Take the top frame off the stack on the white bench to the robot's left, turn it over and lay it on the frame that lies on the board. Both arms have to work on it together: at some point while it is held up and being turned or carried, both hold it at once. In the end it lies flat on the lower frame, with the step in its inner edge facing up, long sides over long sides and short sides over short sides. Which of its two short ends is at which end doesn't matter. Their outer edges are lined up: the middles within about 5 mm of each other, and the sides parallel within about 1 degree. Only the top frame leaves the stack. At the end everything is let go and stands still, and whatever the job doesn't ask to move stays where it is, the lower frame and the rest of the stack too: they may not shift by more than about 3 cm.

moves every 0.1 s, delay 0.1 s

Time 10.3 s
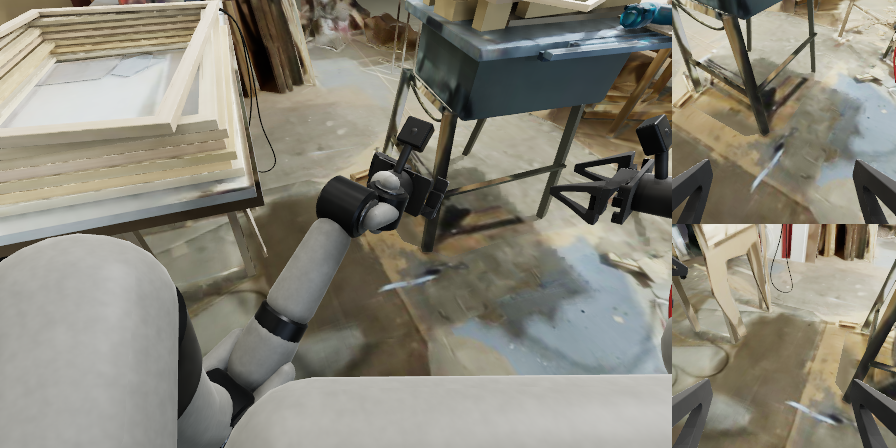C547 R596590359439532573577500564089e601593240 L539598370559541569576499435089e464602273

R500478499e500478499 L500479500e500478500
R500478499e500478499 L500478500e500478500
R500478499e499479499 L500478500e500478500
R500478500e499479499 L500478500e499478500
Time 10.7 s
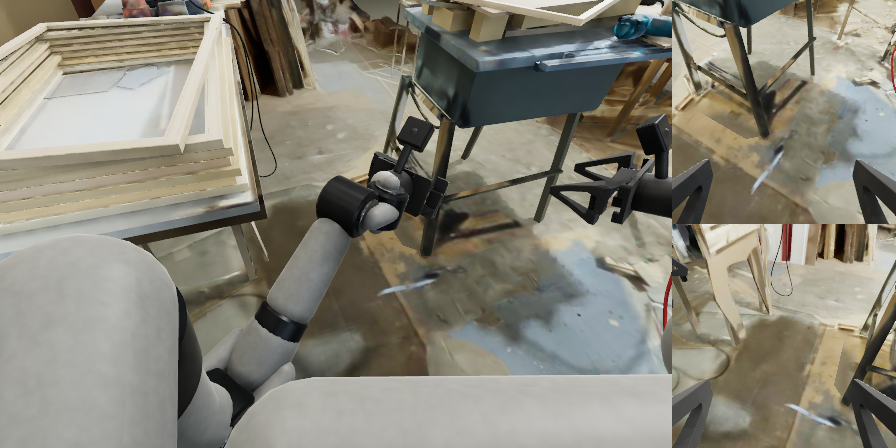C547 R596590359439532573577500564089e601593240 L539598370559541569576499435089e464602273

R500478500e500478499 L500478500e500478500
R500478500e500478499 L500478500e500478500
R500478499e500478499 L500478500e500478500
R500478499e499479499 L500478501e500478500
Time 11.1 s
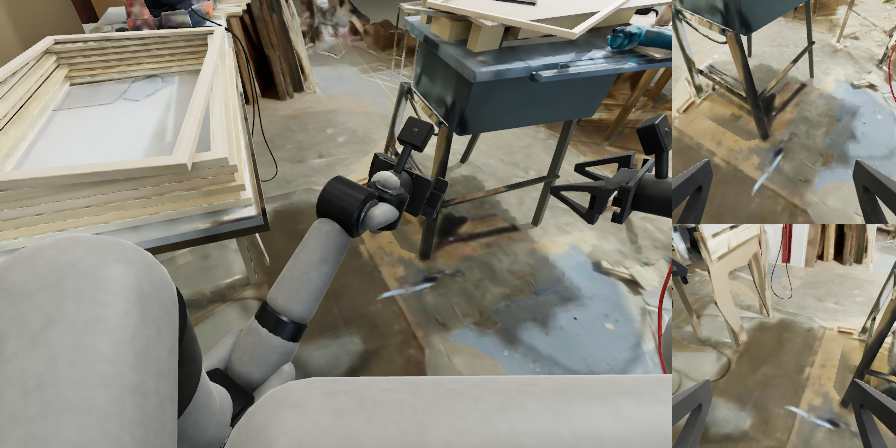C547 R596590359439532573577500564089e601593240 L539598370559541569576499435089e464602273

R500478499e499479499 L499478500e500478500
R500478500e500478499 L500478500e500478500
R500478500e500478499 L500478501e500478500
R500477499e500478499 L500478501e500478500
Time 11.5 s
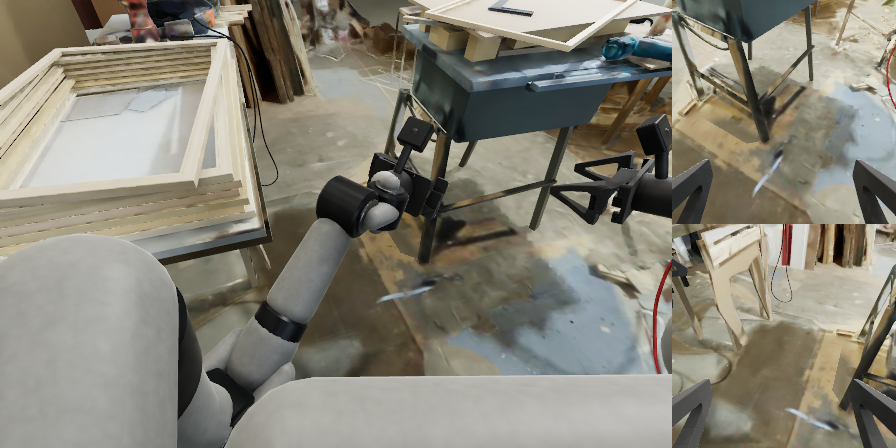C547 R596590359439532573577500564089e601593240 L539598370559541569576499435089e464602273

R500478499e500478499 L499478500e500478500
R500478500e500478499 L500478500e500478500
R500478500e499478499 L500478500e500478500
R500478499e499479499 L500478500e500478500
